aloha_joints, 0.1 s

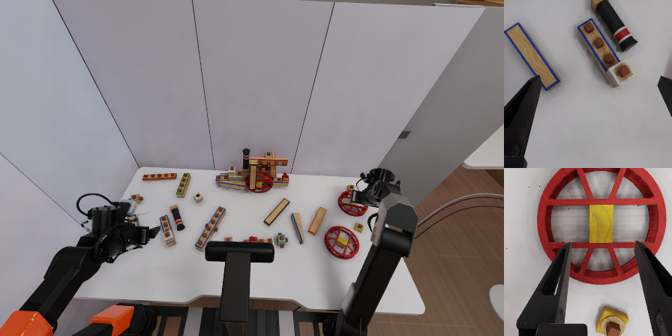R joints -22 120 -95 33 7 -8, 448 -492 64, 48 -10 -87, -22 -98 -1, 51. L joints -1 60 -51 34 0 1, 225 327 175, 69 -1 -72, -3 -100 -1, 97. Camera -100 -13 808, 70 -1 -72, 3 -100 4
[-0.018, 1.045, -0.897, 0.590, 0.006, 0.020, 1.00, -0.391, 2.102, -1.651, 0.570, 0.116, -0.133, 0.53]

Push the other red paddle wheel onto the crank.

[-0.018, 1.045, -0.897, 0.590, 0.006, 0.020, 1.00, -0.387, 2.120, -1.648, 0.548, 0.116, -0.130, 0.53]
